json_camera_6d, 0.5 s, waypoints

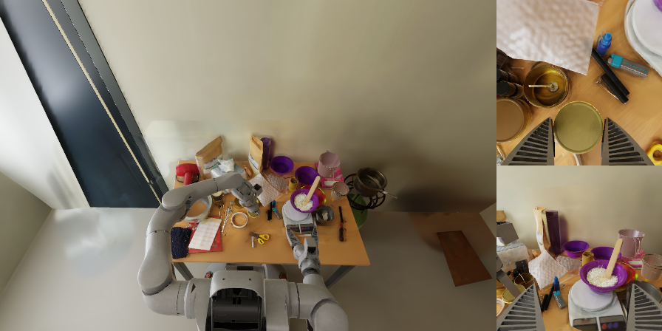R 246 293 1119, 2 -49 87, 100 2 -2, 119. L 32 259 1366, 18 47 87, 75 50 -42, 68. Camera 1293, 0 -63 -78
{"right": {"position": [0.246, 0.293, 1.119], "rotation": [0.005, -0.874, -0.487, 1.000, 0.016, -0.019], "gripper": 0.119}, "left": {"position": [0.032, 0.259, 1.366], "rotation": [0.633, -0.728, 0.263, 0.754, 0.503, -0.423], "gripper": 0.068}}

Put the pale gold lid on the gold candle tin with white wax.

{"right": {"position": [0.246, 0.293, 1.119], "rotation": [0.005, -0.874, -0.487, 1.000, 0.016, -0.019], "gripper": 0.119}, "left": {"position": [-0.041, 0.199, 1.338], "rotation": [0.659, -0.723, 0.208, 0.724, 0.534, -0.436], "gripper": 0.063}}
